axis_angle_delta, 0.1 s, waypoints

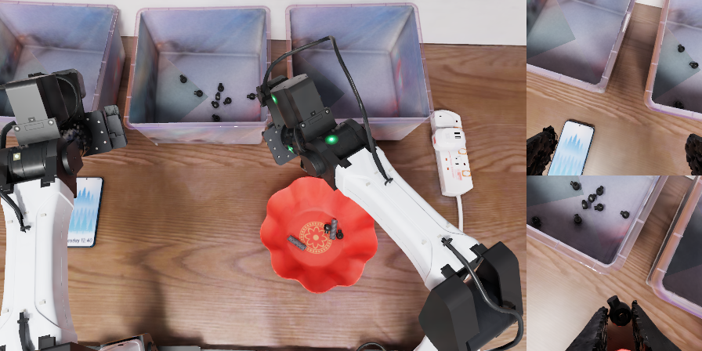R 421 10 193, 53 26 -81, 52 -85 7, 15. L 390 345 250, 62 15 -77, 23 -97 0, 89. Camera 57 45 914, 35 0 -94, 2 -100 1

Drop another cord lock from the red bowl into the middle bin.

right position: 5.7 5.0 1.0; rotation: 0.88 -0.42 0.24 6.4; gripper: 0.0
left position: 0.0 0.0 0.0; rotation: -0.90 0.26 -0.34 0.2
